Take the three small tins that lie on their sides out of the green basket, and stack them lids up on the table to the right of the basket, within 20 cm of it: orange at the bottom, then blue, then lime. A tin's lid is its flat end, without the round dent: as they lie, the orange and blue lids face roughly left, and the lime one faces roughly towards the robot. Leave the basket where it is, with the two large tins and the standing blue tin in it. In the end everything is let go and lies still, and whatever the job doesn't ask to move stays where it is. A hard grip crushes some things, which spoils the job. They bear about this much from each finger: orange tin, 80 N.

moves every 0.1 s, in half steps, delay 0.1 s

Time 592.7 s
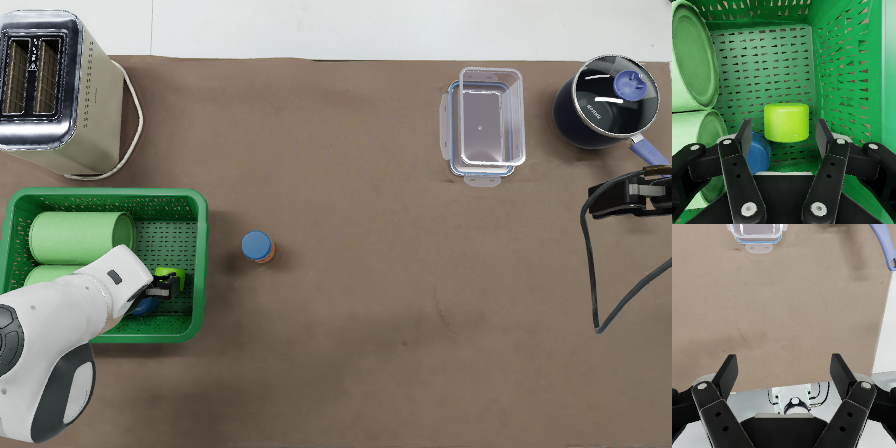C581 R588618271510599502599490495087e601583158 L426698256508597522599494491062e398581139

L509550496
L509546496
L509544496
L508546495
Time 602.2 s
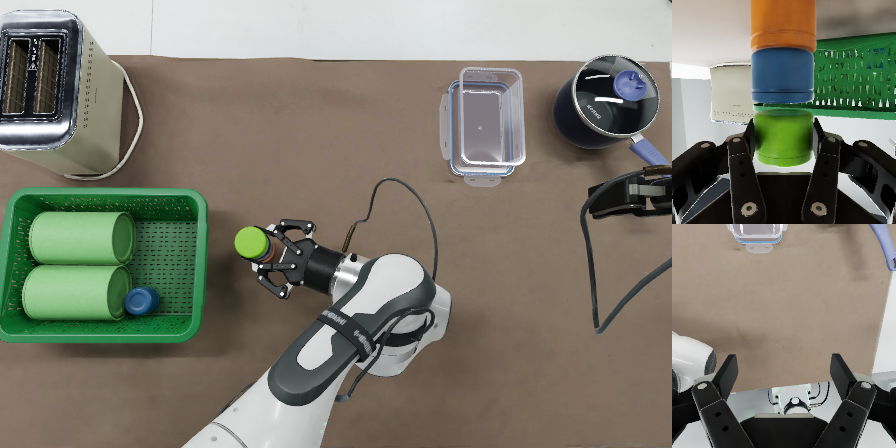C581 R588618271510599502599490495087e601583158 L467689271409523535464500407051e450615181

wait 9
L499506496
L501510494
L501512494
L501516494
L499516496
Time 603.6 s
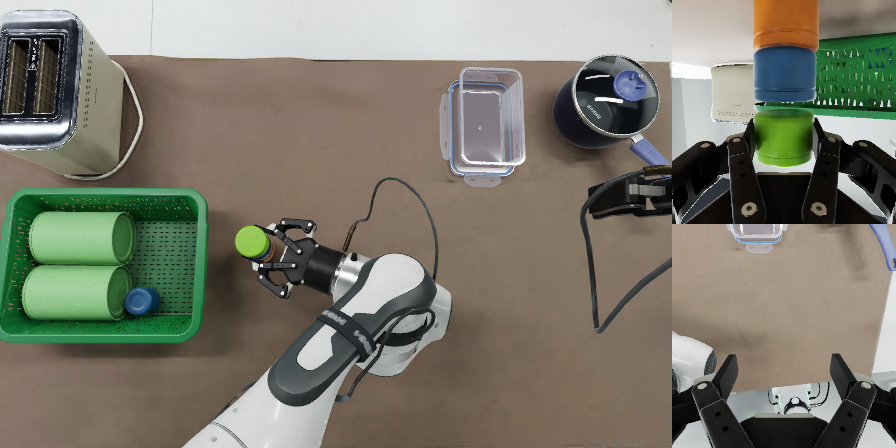C581 R588618271510599502599490495087e601583158 L467689271409523535464500407051e450615181

L499514496
L498512497500498500537
L498510497500498500537
L498508497500498500537
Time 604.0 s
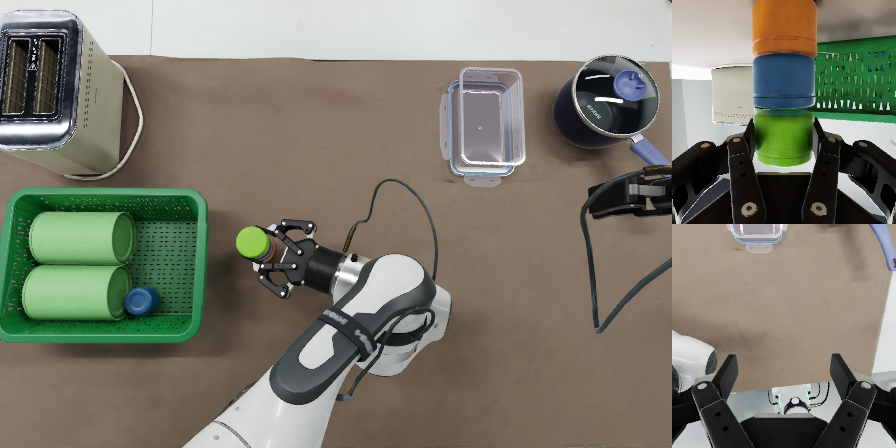C581 R588618271510599502599490495087e601583158 L467690271409523536463499407055e450616181

L498506497500498500529
L498504497500498500516
hold
hold
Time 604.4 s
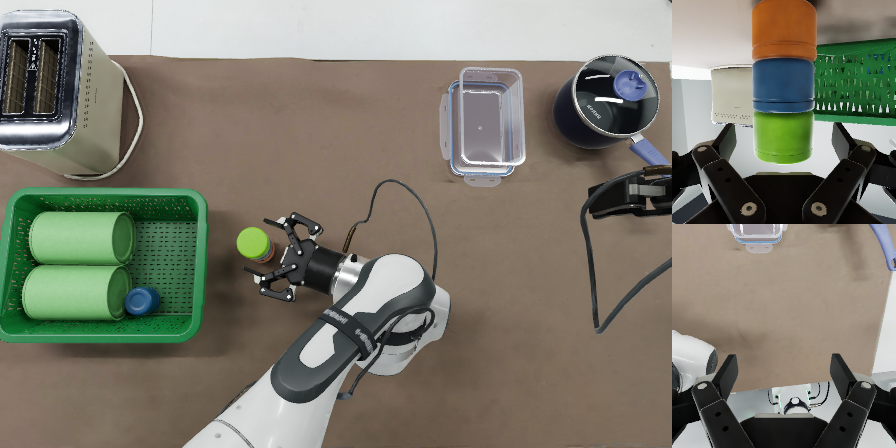C581 R588618271510599502599490495087e601583158 L467691271409523535464500407087e450616181

hold
hold
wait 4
L505488497
L508478497
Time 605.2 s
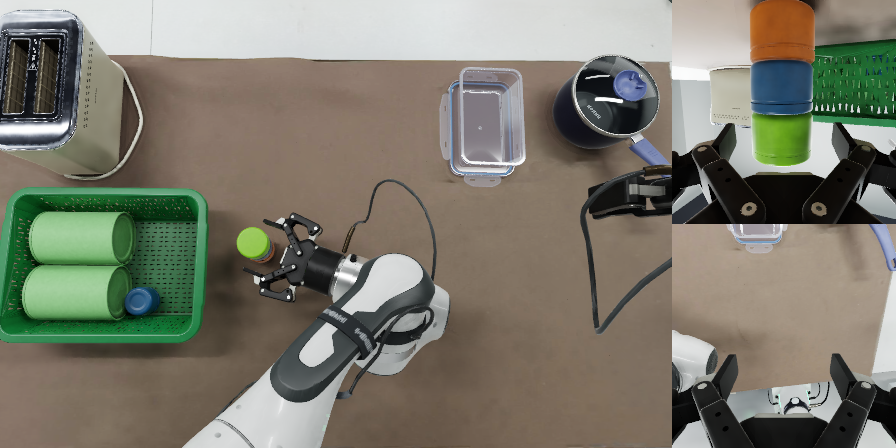C581 R588618271510599502599490495087e601583158 L467691271409523535464499407087e450616181

L522450493
L534422490
L545398485
L553384482
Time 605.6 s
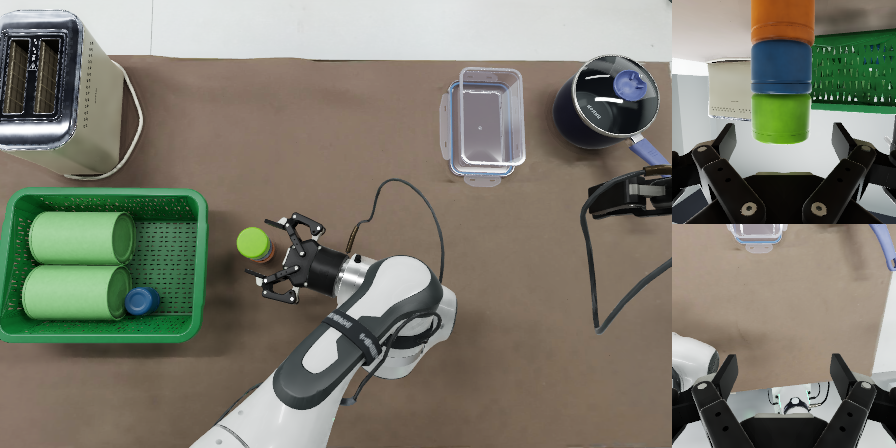C581 R588618271510599502599490495087e601583158 L469685270409522534465501406087e451616180

L545400485
L536422489
L519456497
L508480502
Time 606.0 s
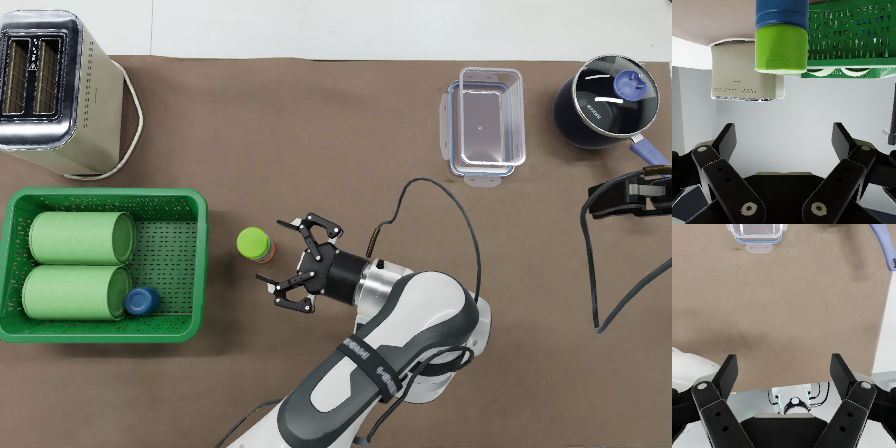C581 R588618271510599502599490495087e601583158 L475672267409523535465502406087e452613177

L501494504
L501496504
L501496504
L501496504
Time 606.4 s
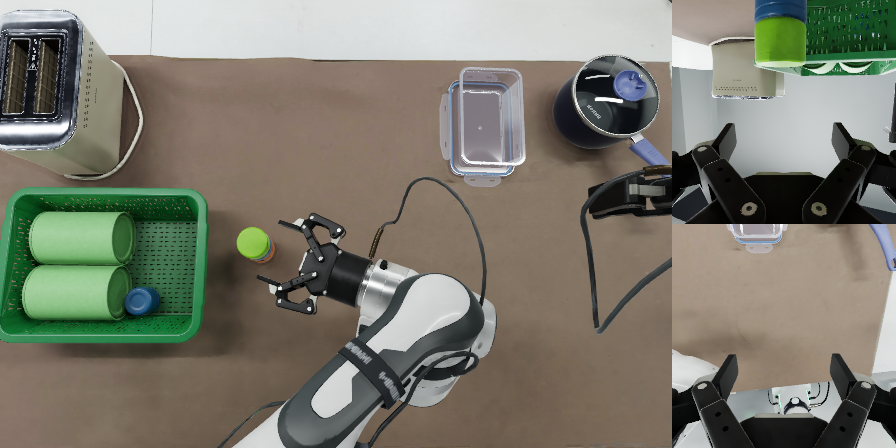C581 R588618271510599502599490495087e601583158 L476670267409523534465500406087e452613176

L501496504
L501498504
L501498504
L501498504
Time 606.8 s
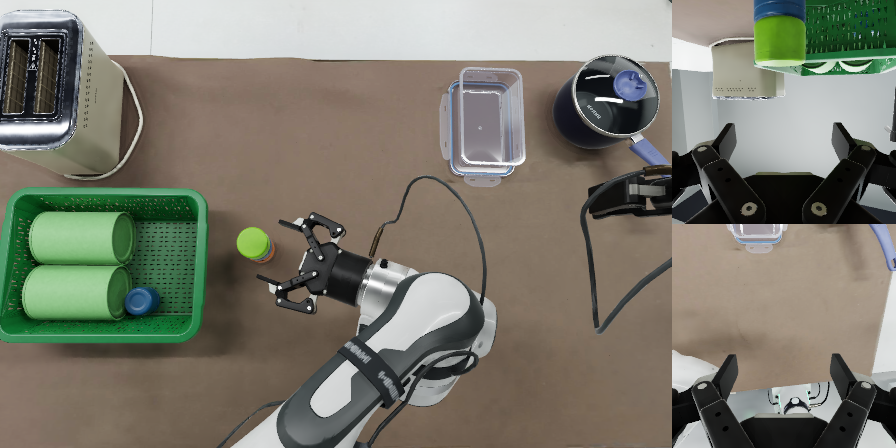C581 R588618271510599502599490495087e601583158 L476670267409524534465499406087e452613177

hold
hold
hold
hold
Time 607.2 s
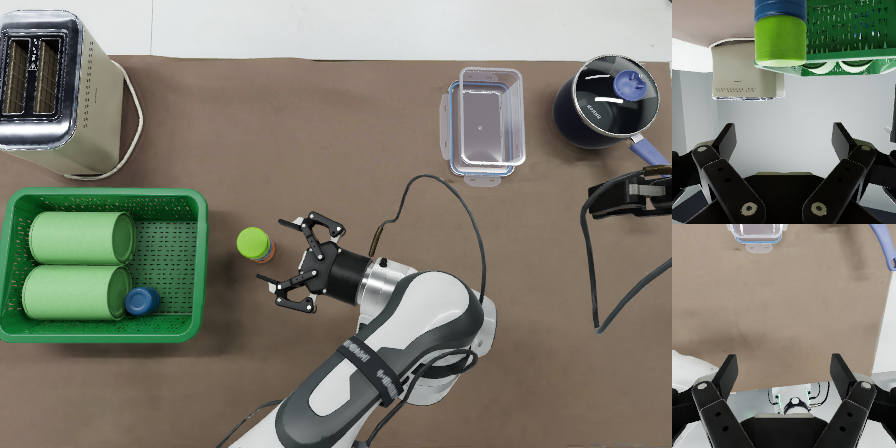C581 R588618271510599502599490495087e601583158 L476670267409524534465499406087e451613177

hold
hold
hold
hold
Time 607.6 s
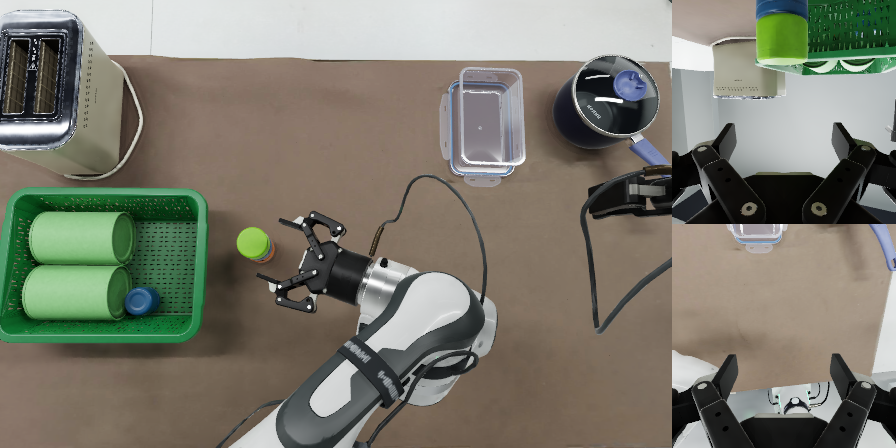C581 R588618271510599502599490495087e601583158 L476669267409523535464499407087e451613177

hold
hold
hold
hold
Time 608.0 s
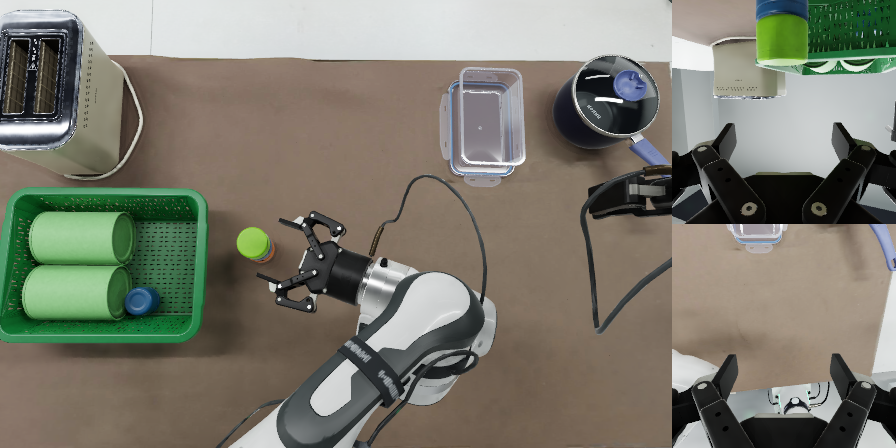C581 R588618271510599502599490495087e601583158 L476670267409523535464499407087e451613177

hold
hold
hold
hold
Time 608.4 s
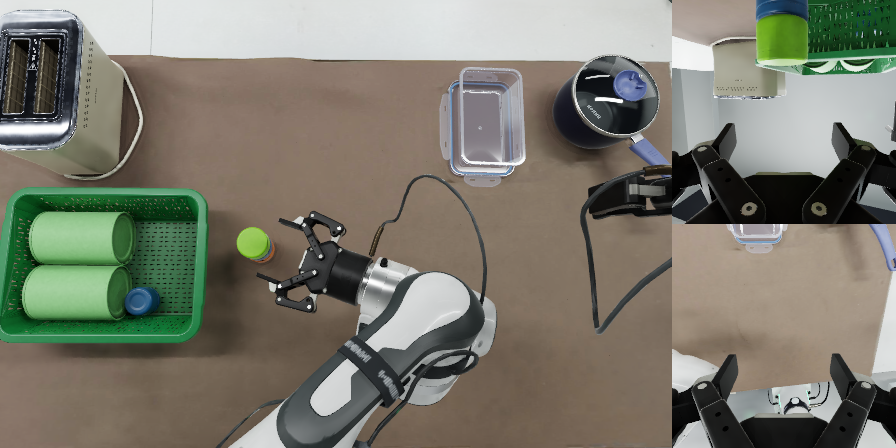C581 R588618271510599502599490495087e601583158 L476670267409523535464499407087e451613177

hold
hold
hold
hold
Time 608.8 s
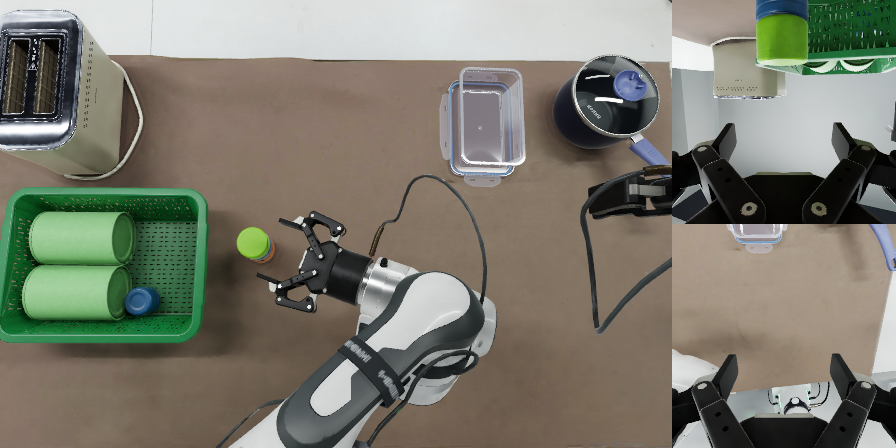C581 R588618271510599502599490495087e601583158 L476670267409523535464499407087e451613177

done
